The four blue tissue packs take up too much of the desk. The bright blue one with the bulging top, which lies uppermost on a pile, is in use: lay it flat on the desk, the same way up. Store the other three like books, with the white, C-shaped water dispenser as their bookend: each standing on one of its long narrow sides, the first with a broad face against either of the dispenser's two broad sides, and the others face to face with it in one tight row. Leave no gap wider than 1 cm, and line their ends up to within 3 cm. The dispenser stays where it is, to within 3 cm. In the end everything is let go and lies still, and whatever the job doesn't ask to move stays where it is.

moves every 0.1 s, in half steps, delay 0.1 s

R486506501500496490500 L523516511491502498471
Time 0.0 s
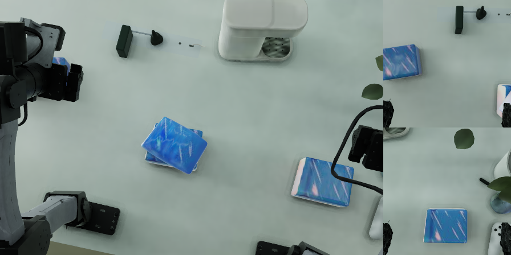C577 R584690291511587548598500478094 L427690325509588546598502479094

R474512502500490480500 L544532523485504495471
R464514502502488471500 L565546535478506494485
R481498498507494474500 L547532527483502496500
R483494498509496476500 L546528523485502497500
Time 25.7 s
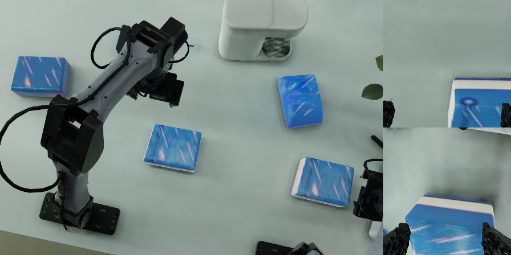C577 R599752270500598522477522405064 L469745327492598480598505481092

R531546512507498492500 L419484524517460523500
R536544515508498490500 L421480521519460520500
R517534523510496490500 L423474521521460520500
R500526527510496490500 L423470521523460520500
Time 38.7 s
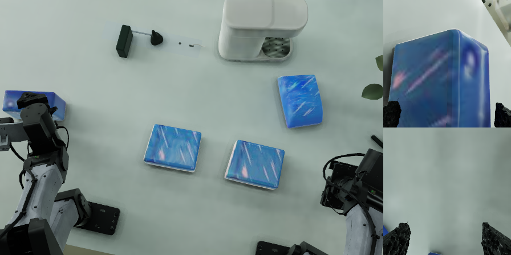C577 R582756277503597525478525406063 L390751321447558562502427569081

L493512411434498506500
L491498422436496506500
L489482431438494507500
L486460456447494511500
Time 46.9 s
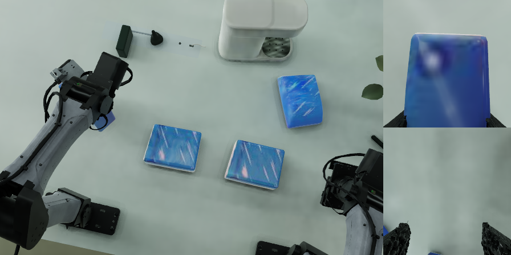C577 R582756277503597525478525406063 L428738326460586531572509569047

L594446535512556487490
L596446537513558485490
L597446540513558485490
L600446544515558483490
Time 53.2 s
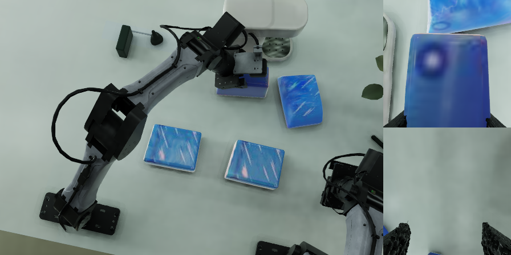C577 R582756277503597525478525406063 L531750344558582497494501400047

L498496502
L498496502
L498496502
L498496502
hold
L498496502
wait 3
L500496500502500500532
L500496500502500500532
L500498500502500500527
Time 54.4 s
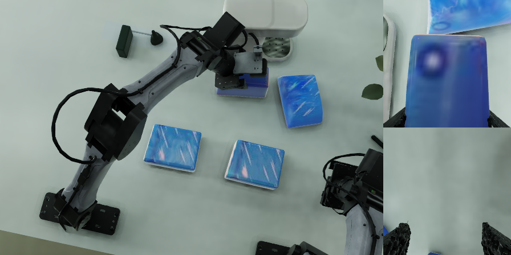C577 R582756277503597525478525406063 L531750344558581497494501400064

hold
hold
hold
hold
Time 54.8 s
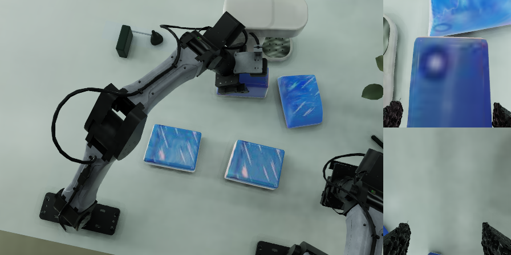C577 R582756277503597525478525406063 L531750344558581498494501400078

L478482493497502505500
L461464488495502505500
L447442483493502508500
L438424481493500508500
L452430457488500511500
L471440433485502514500
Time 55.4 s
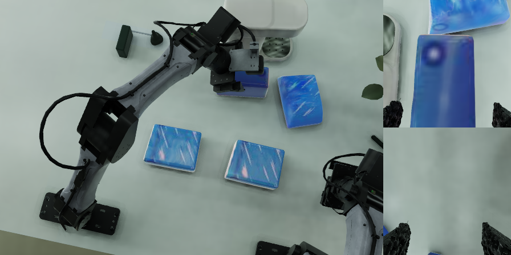C577 R582756277503597525478525406063 L527742343557582498494501400078

L485462432485504514500
L498478416483506516500
L510488406483510516500
L514488397481510516500
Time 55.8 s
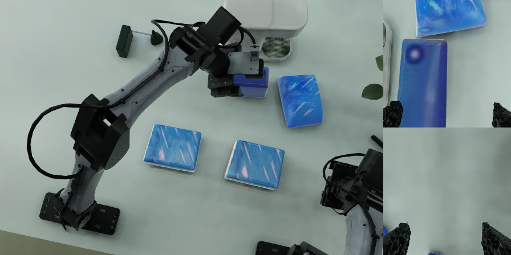C577 R582756277503597525478525406063 L525736337555583494493498400078

L506486423486506513500
L505490427487506515500
L506496425487506515500
L512504415485510517500
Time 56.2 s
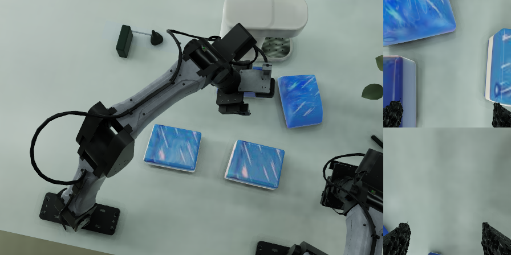C577 R582756277503597525478525406063 L530736325551585486487492401078

L516518402486512519500
L516526404484510520500
L510536414484508522500
L501538436486504521500
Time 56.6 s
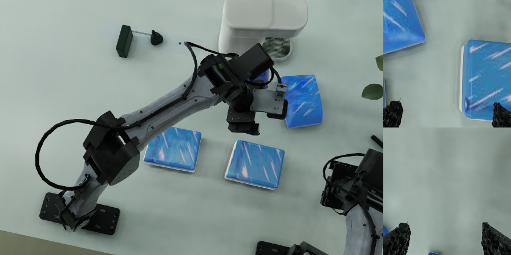C577 R582756277503597525478525406063 L536735311547586479479487403078

L494544446487502523500
L492548453487502523500
L492552455487502523500
L493554457487502525500
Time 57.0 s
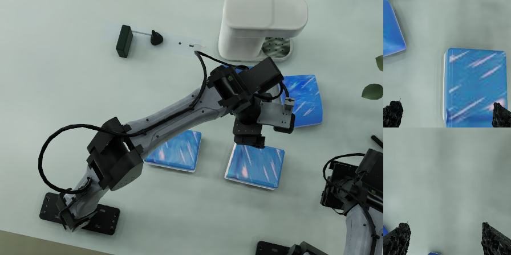C577 R582756277503597525478525406063 L539735304545586476477485404078

L492556463489502525500
L489556470489502525500
L488552472491500523500
L488550474491500523500
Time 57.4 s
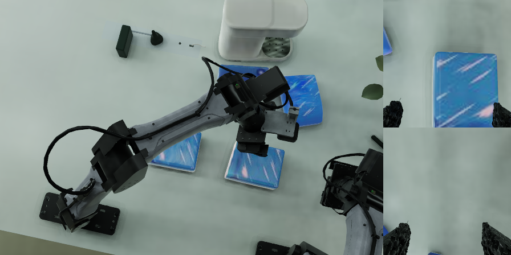C577 R582756277503597525478525406063 L540737300543586473476482405078

L488550474491500523500
L488552474491502523500
L486550481492500520500
L484546483492500520500
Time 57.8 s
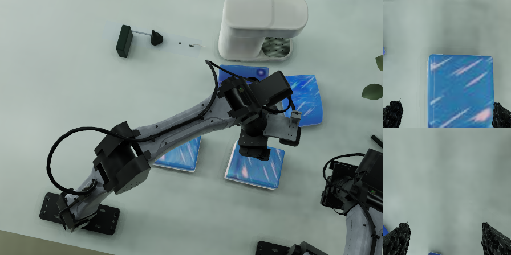C577 R582756277503597525478525406063 L541738297541587472475481405078

L483544487492500520500
L483544487492500520500
L483544487494500520500
L483544487494500520500
L483538489494500518500
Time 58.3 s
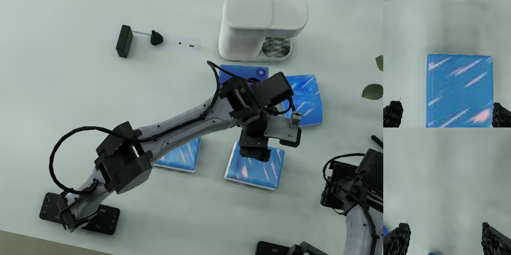C577 R582756277503597525478525406063 L541740296539587471476479405078

L486524493497500513500
L491508498499500506500
L498496500
L500496500
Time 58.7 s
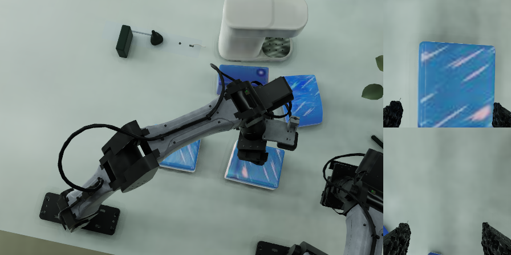C577 R582756277503597525478525406063 L539745295533589469477475406078

L502496500
hold
hold
L501524494500500498515
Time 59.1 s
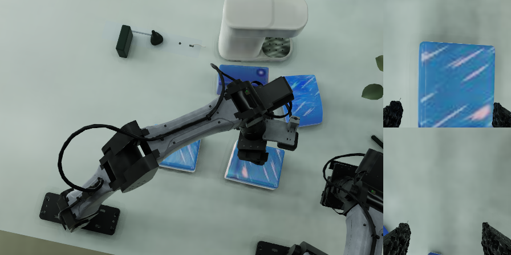C577 R582756277503597525478525406063 L539744295533589469477475406078

L499546488500500498515
L497548486500500498508
L505536487503500493500
L514524489506498489500
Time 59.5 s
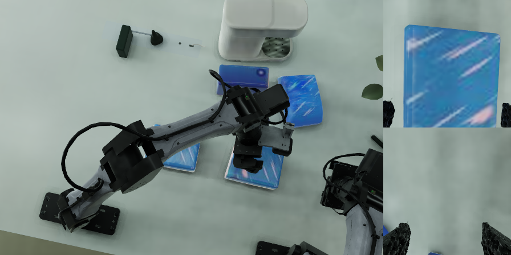C577 R582756277503597525478525406063 L536752292528590466478472407092

L515512493506498489500
L512496489505498487500
L514480489507500484500
L510478490505500487500
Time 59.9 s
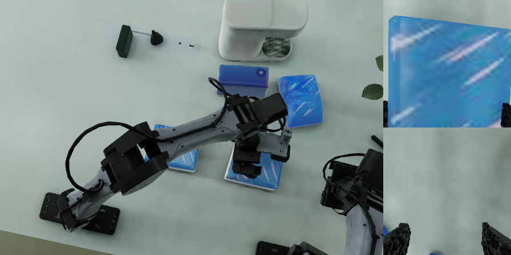C577 R582756277503597525478525406063 L536757290528590466479472406092

L510480492505500487500
L509486494506500489500
L508486498506500489500
L508490498506500489500
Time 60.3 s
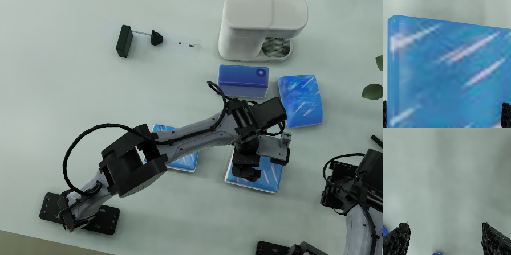C577 R582756277503597525478525406063 L536758288529590467479472406092

L508494500504500489500
L508498500504500489500
L508502500504500491500
L508504500504500491500
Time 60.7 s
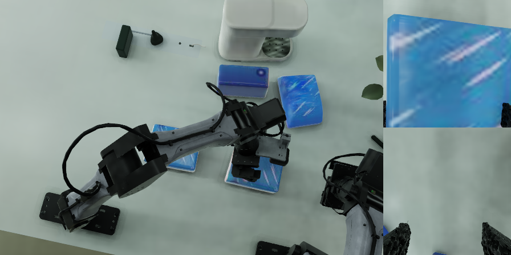C577 R582756277503597525478525406063 L536759288530590467479472406092

L508500500504500491500
L508500500504502491500
L506500501504502491500
L507500503504502491500
